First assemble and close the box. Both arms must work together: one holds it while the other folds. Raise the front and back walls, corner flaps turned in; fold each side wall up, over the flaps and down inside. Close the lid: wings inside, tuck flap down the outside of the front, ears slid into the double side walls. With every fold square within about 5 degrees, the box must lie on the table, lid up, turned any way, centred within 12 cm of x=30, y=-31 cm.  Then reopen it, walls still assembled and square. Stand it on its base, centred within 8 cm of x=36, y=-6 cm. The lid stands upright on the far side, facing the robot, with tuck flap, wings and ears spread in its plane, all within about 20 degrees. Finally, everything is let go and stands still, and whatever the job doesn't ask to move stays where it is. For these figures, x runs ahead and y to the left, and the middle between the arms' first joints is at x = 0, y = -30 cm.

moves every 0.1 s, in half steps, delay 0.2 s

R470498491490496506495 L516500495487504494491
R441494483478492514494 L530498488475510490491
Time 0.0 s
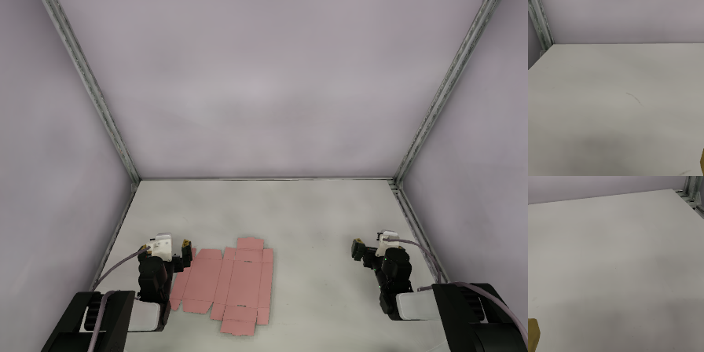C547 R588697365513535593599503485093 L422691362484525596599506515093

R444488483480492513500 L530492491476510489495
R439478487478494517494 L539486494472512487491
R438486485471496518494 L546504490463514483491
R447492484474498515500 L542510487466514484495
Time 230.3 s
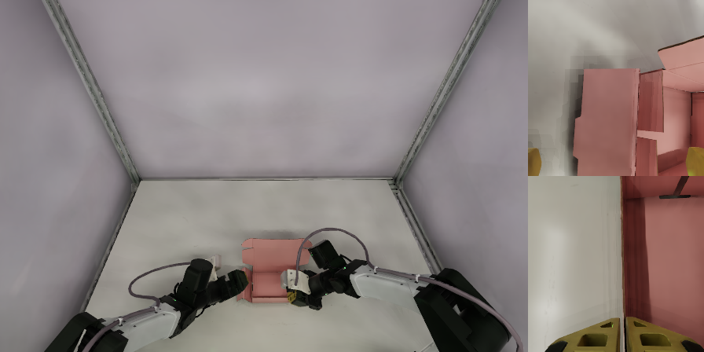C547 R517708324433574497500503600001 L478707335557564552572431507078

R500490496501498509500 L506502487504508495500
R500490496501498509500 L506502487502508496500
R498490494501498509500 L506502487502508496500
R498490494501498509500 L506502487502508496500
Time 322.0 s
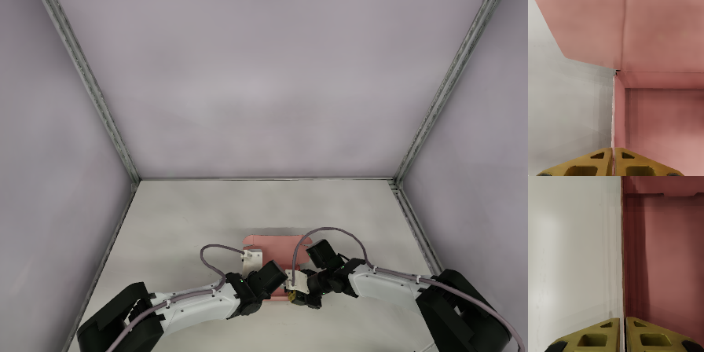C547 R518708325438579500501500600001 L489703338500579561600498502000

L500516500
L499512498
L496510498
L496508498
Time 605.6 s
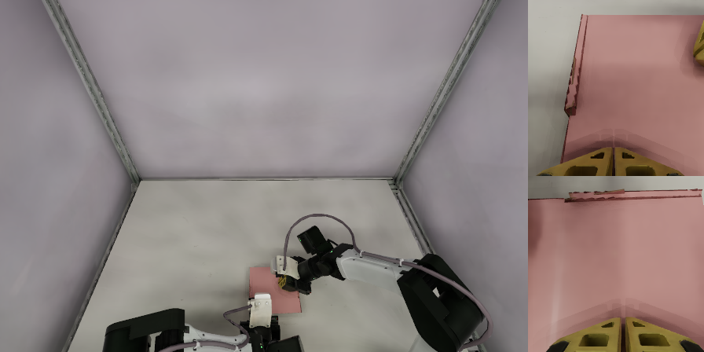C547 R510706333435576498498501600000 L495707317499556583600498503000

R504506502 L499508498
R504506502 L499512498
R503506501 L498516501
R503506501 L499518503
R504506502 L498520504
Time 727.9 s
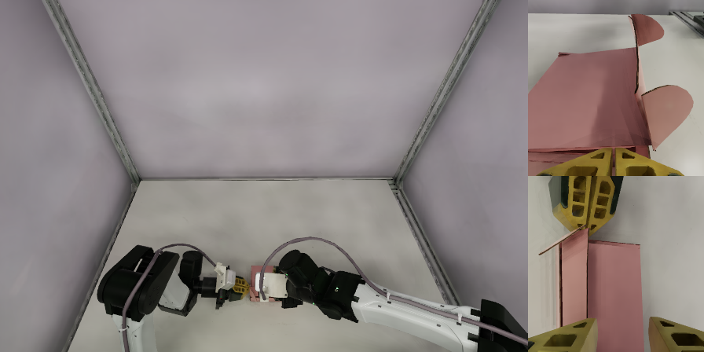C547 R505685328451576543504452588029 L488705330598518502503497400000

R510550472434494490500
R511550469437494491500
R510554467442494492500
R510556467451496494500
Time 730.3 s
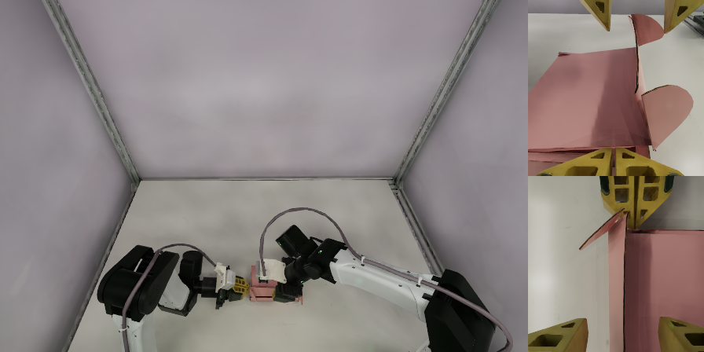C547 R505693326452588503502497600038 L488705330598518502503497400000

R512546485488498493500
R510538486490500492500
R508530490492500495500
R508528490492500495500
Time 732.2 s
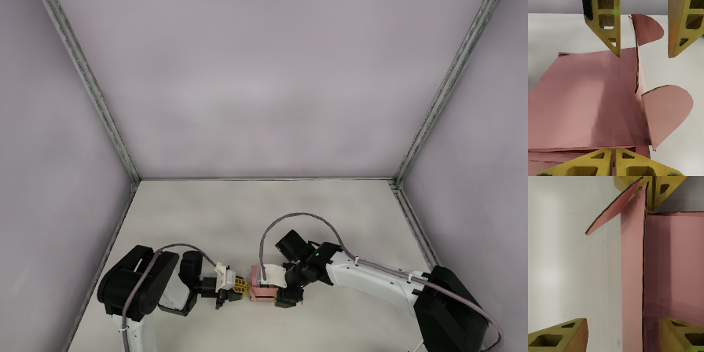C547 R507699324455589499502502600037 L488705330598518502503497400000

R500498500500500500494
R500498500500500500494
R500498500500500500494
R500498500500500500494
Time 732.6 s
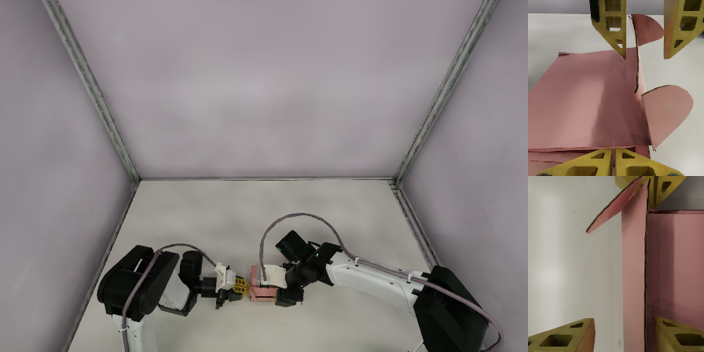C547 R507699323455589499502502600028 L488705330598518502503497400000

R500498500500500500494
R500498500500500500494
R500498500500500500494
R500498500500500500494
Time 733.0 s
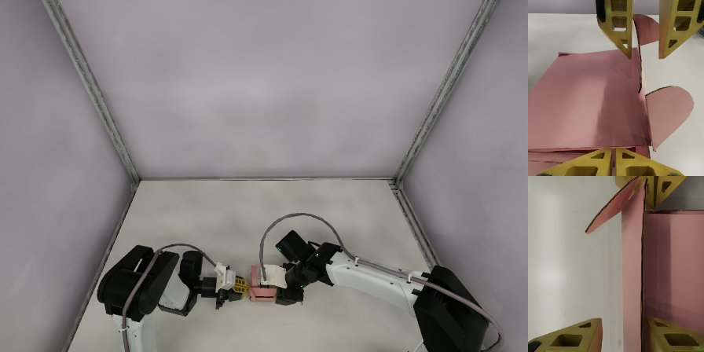C547 R507699323455589499502502600020 L488705330598518502503497400000

R500498500500500500494
R500498500500500500495
R500498500500500500495
R500498500500500500495
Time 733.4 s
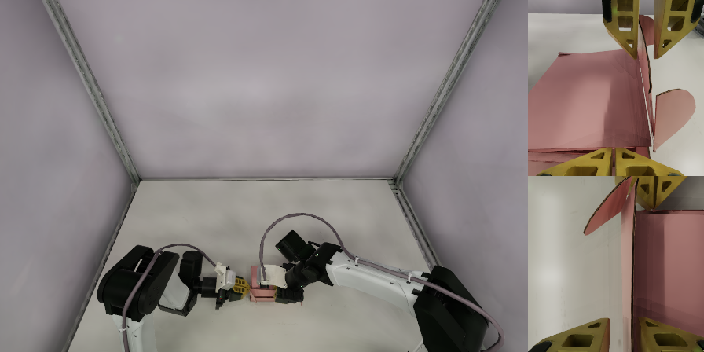C547 R507699323455589499502502600011 L488705330598518502503497400000

R500498500500500500495
hold
hold
hold
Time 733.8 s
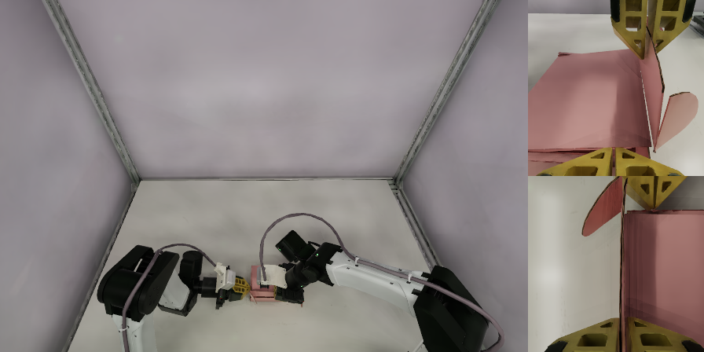C547 R507699323455589499502502600001 L488705330598518502503497400000

hold
R500496500
R500492500
R499486503
R500478504
R500468507
R499460510
R500456514
R499454517
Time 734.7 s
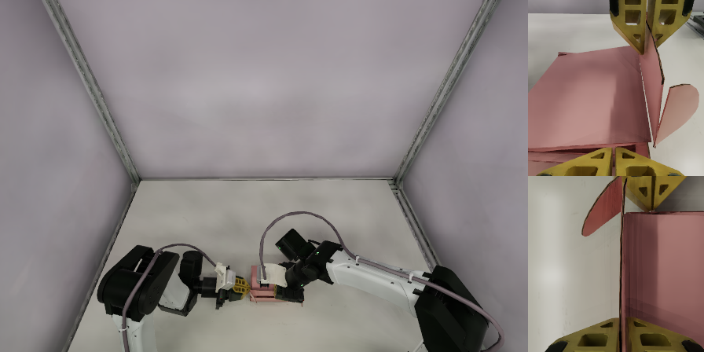C547 R507698324455589498502503600001 L488705330598518502503497400000

R500452522
R499454524
R498456527
R499460529
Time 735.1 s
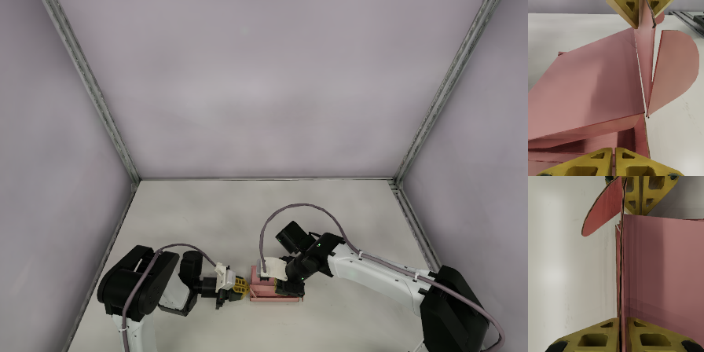C547 R507692326455589498502504600001 L488705330598518502503497400000

R498468527
R497474525
R497484518
R499490513
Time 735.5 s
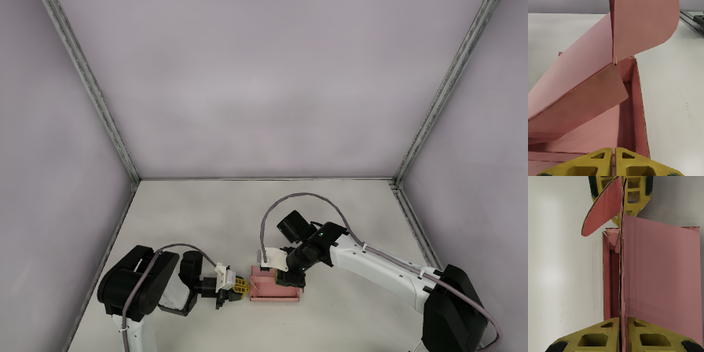C547 R507686329455589498502503600001 L488705330598518502503497400000

R498494508
R498496508
R498496508
R498496508
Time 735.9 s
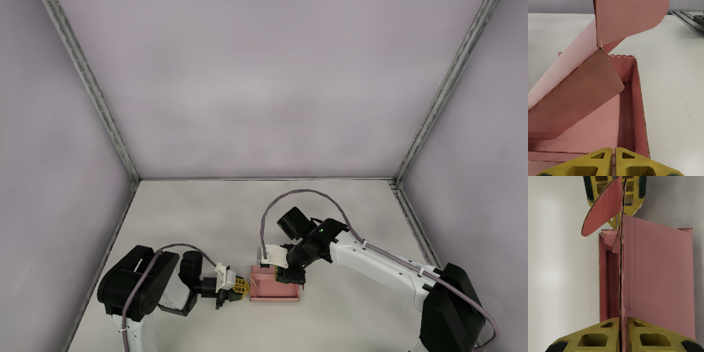C547 R507685330455589498502503600001 L488705330598518502503497400000

R498496508
R498496508
R497496507
R497496507
R498498504
R498498504
R498500504
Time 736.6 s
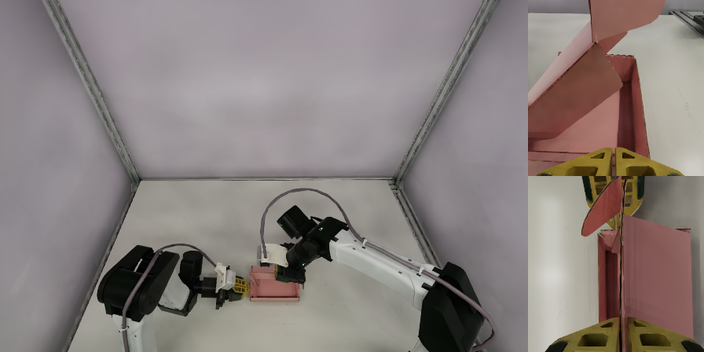C547 R507685331455589498502503600001 L488705330598518502503497400000

R498498504
R498498504
R498498504
R498498504
R498498504
R498500504
R498500504
R498500504
R498500504
R498500504
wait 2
R498500504502500499508
R497500502502500499508
R498500501502500499506
hold
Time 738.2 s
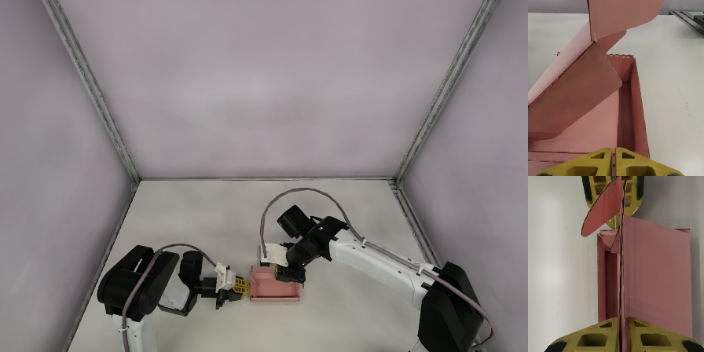C547 R507685331455589498501503600003 L488705330598518502503497400000

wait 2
R501500502
R500502504
R500500512
R500500519
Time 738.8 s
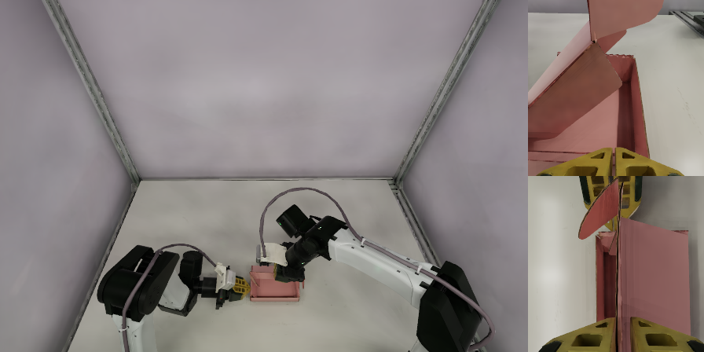C547 R506685331455589498501503600005 L488705330598518502503497400000

R503496527
R508494531
R507492536
R509492532 L500488504507502496500
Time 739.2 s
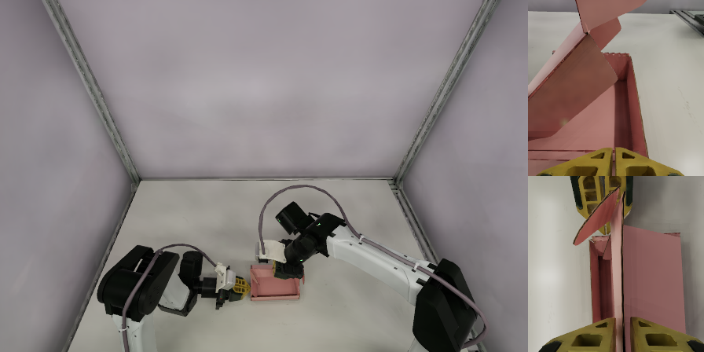C547 R506684334454589499501502600005 L488706329598520503504495400000

R512492530495500496500 L500486504508502495500
R514494529493500497500 L500486504508504495500
R514496529491498497500 L500486504508504495500
R512500526486498497500 L502486506508502495500
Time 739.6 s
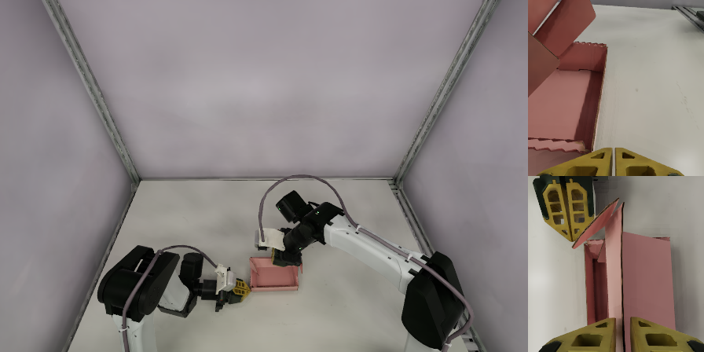C547 R505681342454589502502499600005 L488708329598521503505493400000

R509502511486498497500 L502486506508502495500
R510506501482498497500 L502486506508504495500
R509504496480496499500 L502486506510504494500
R506504498480498499500 L502486506508504495500
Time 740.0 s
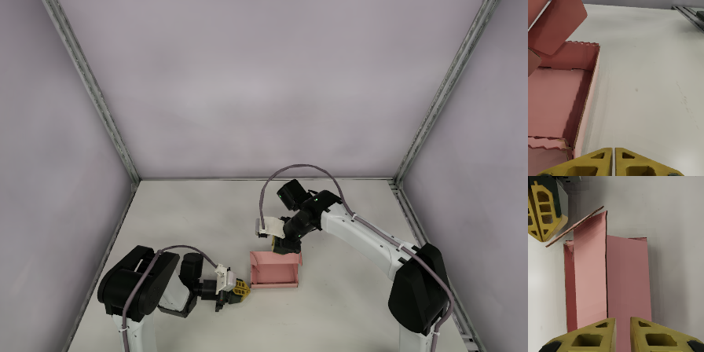C547 R505680350454589503503498600005 L488708329598521503505493400000

R509506492483498499500 L502486506508504495500
R509506487481498500500 L502486506508502495500
R509506487480498499500 L502486506508502495500
R506506494479498501500 L502486506508504495500
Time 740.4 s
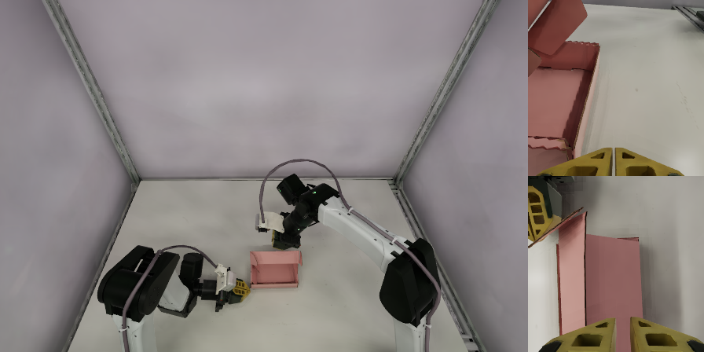C547 R505680353454589500502501600005 L488708329598521503505493400000

R507508493478498500500 L502486506510504494500
R510508489478498500500 L502486506508504495500
R506504484481500500500 L502486506508504495500
R508504478483500499500 L502486506508502495500
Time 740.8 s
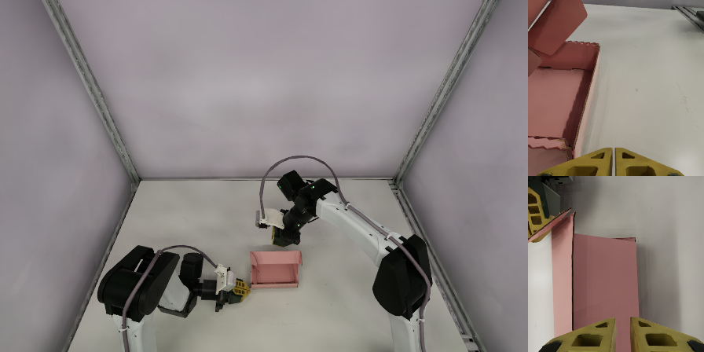C547 R505680356454589496502505600005 L488708329598521503505493400000

R507504477486500500500 L502486506508502495500
R506504480487500499500 L502486506508504495500
R504506481487500499500 L502486506510504494500
R504506481487500499500 L502486506508504495500
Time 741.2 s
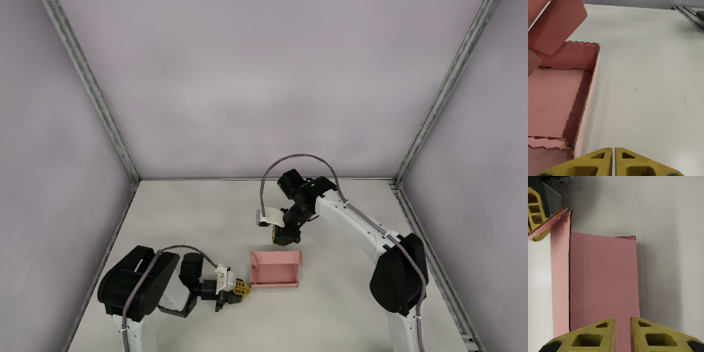C547 R506680356454589495502507600005 L488708329598521503505493400000

R504504481488500500500 L502486506508502495500
R504506481488500500500 L502486506508504495500
R504506481488500500500 L502486506508504495500
R504506481488500500500 L502486506508504495500
R504506481488500500500 L502486506508502495500
R504506481488500500500 L502486506508502495500
R504506481487500499500 L502486506508504495500
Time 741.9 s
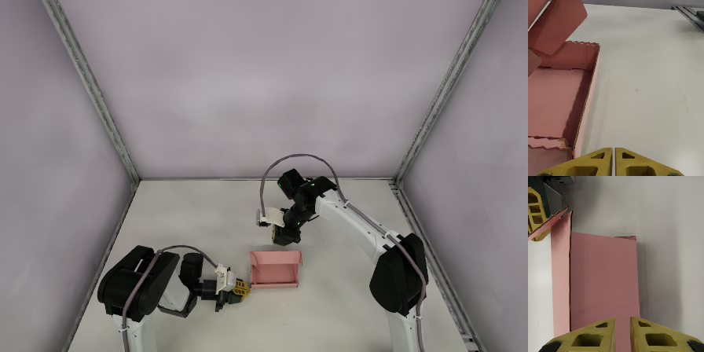C547 R506680356454589495502507600005 L488708329598521503505493400000

R506508484490500499500 L500486504508504495500
R505506490492500498500 L500486504508502495500
R505506492 L500486504508502495500
R506506494 L500486504508502495500
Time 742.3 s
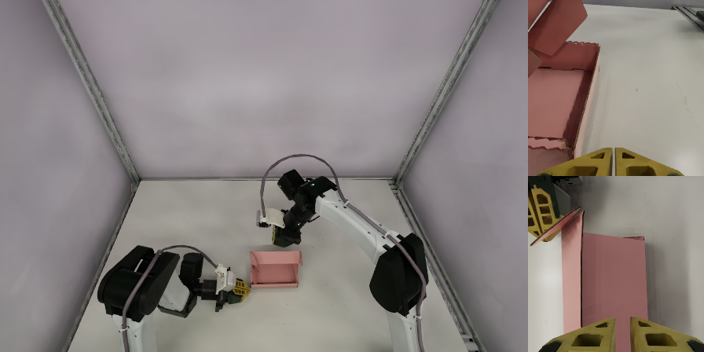C547 R506680354454588492501510599005 L488708329598521503505493400000

R502506496 L500486504508504495500
R503506498 L500486504508504495500
R503506498 L500488504507502496500
R503506498 L500488504507502496500
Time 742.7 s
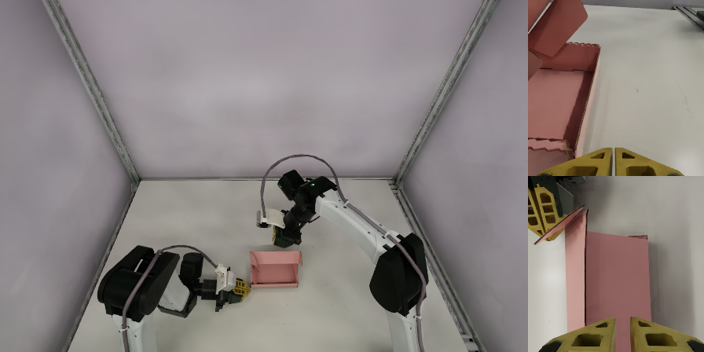C547 R506680354454588491501511599005 L488707329598521503505493400000

R503506498 L500488504507502496500
R503506498 L500488504507504496500
R503506498 L500488504507504496500
R502506499 L502488503506502494500
R502504499 L502488503506504494500
L501490502506504494500
L500494500
L500494500
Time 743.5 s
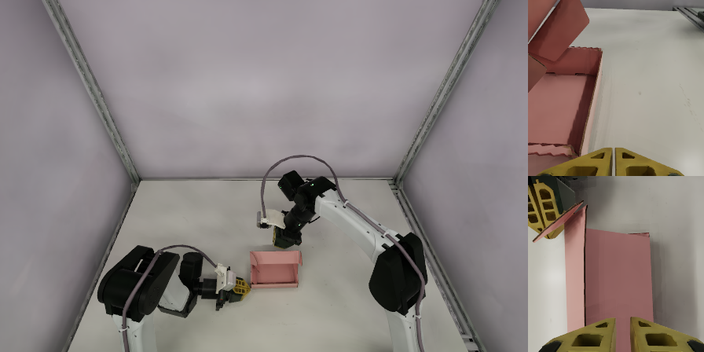C547 R506681353455588489501513599005 L488707330598520504505496400000

L500494500
R493490500497496502510 L496486500502500496500
R487480499493494504510 L491476504504498495500
R488474493488494508519 L495472515
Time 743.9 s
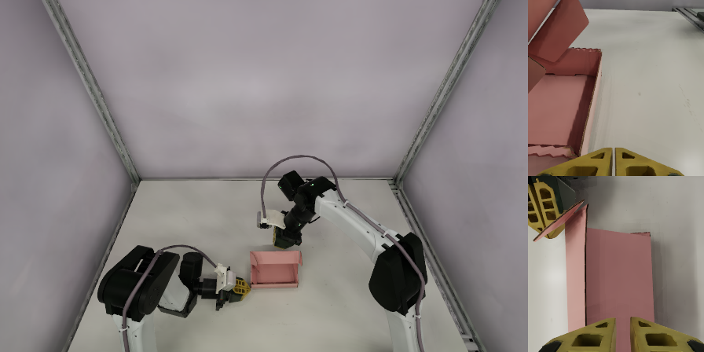C547 R506681353455588489501513599007 L488707330598520504505496400000

R495474482483498511514 L498468527504500495500
R503480467479500511519 L502470539505500497500
R502486463477500512512 L505474549
R500492460480502513513 L506480543
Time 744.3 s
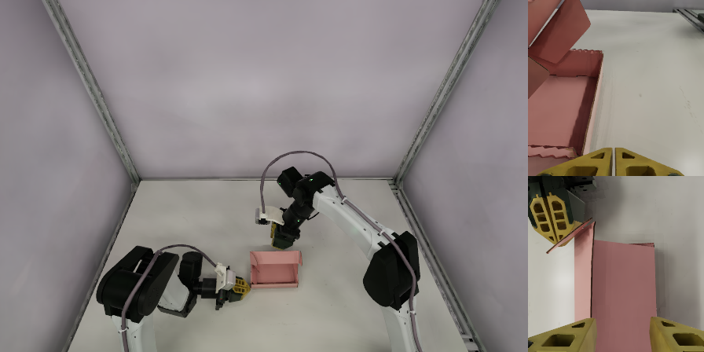C547 R505678353452586484499518598031 L488706331598520504505496400000

R501498457483502514507 L505488537
R501502461488502510506 L503498527
R497488476501502513500 L503506519
R494480487510502512500 L500512512494500499500
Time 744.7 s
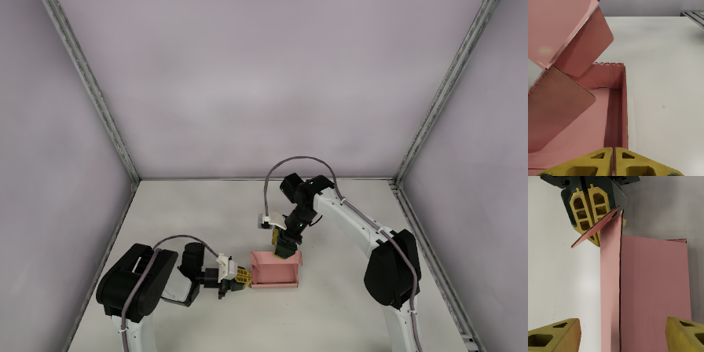C547 R506682347449582472499532595046 L490703337598519505505500400000

R494484490512502511500 L501512509494500499500
R491480497511502510500 L501506509
R491486497510502508500 L500502512
R490486495510502508500 L500500512
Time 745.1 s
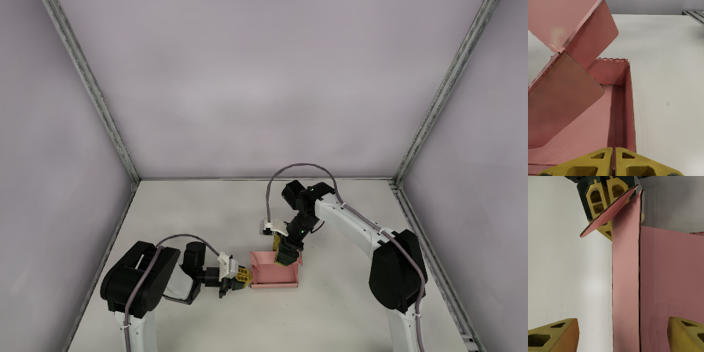C547 R506685345448580471499533594048 L490705338598519505505497400000

R492488491507502507500 L500500512
R492486491507502507500 L500502512
R492482491510502508500 L499504510
R492478491510502508500 L499504510
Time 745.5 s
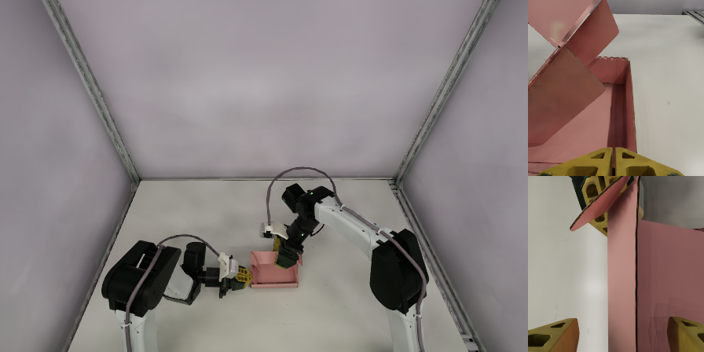C547 R506688344448580471499533594048 L490705338598519505505498400000

R492476491510502508500 L499506510
R490474495510502508500 L499506510
R491474494509502506500 L498508508496498500500
R491472494507502507500 L498510508
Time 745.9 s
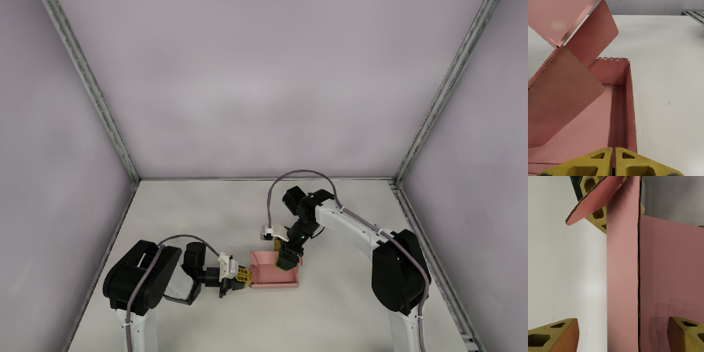C547 R507690344447580472499533594048 L490705338598518505505499400000

R493472493506502506500 L498510508
R493470493506502506500 L498510508
R493470493506502506500 L498510508
R493470493506502506500 L498510508
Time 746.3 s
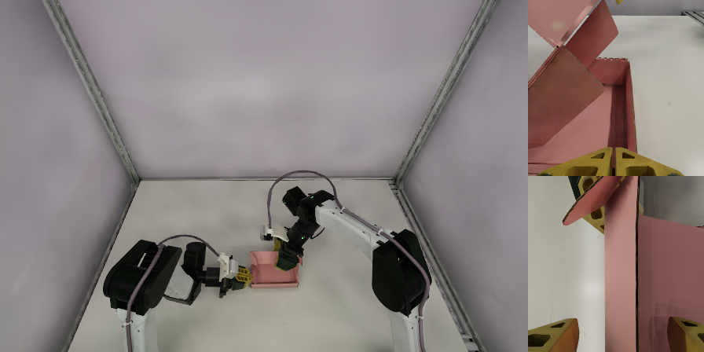C547 R507690344447580472499533595048 L490705338598518504505499400000

R493470493506502506500 L497510509
R493470493506502506500 L497510509
R493470493506502506500 L498510508
R494474494506502506500 L497510507
R493482497505500504500 L499508506
R495496496 L499510506
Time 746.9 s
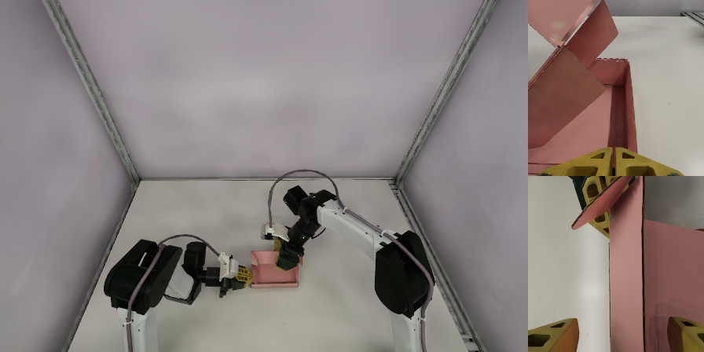C547 R507688344445580474500531595048 L490705338598518504504499400000

R495504496 L497510507
R495504496 L497510507
R495504496 L497510507
R495504496 L497510507
R495506496 L497510507
R495504496 L497508507
R495504496 L499510506
R497504495 L497510507
R497504495 L497510507
R497504495 L497510507
R497504495 L497510507
R495504496 L497510507
R498504497 L497510507
L499510506
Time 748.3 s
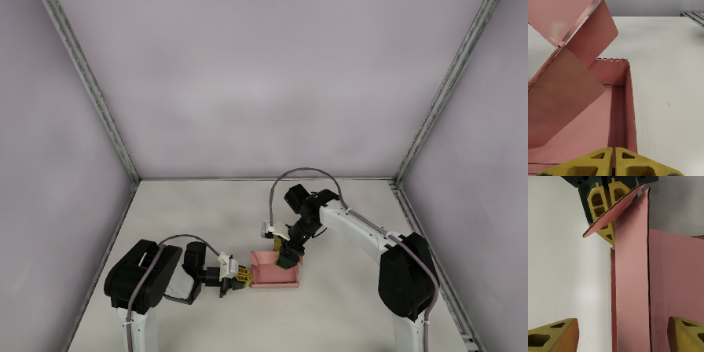C547 R506686344444579475500530595048 L490705338598518504504499400000

L499508506495496503500
L499508506495496503500
L498508504495496503500
R499500498500500500495 L498510504495496503500
R500500496500500500495 L498508504495496503500
R500500496500500500494 L498508504495496503500
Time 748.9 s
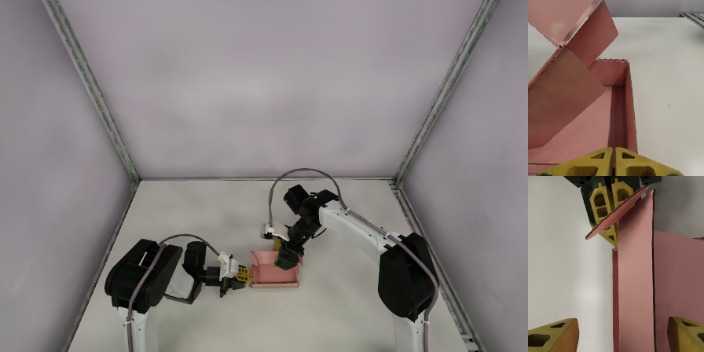C547 R506686343444579475499530595047 L490705338598517503504498400000

R500498496500500500494 L497508507495496503500
R499494498503500501494 L498508504495496503500
R499494498503500501494 L498510504495496503500
R499494498503500501494 L498508504495496503500
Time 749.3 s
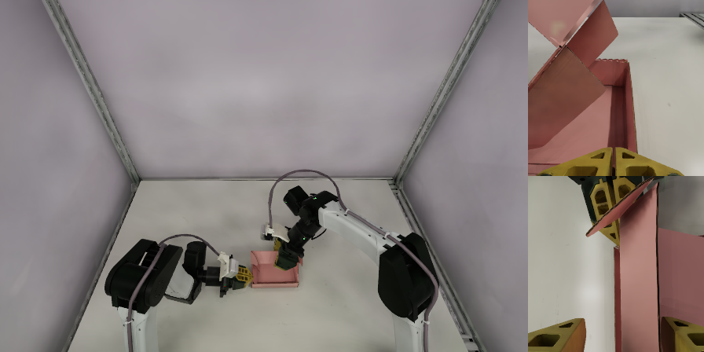C547 R506687343445579474499530595039 L490705338598517503504498400000

R498494501503500501494 L496510505495496503500
R498494501500500500494 L498510504495496503500
R500494500500500500494 L498510504495496503500
R500494500500500500494 L498510504495496503500
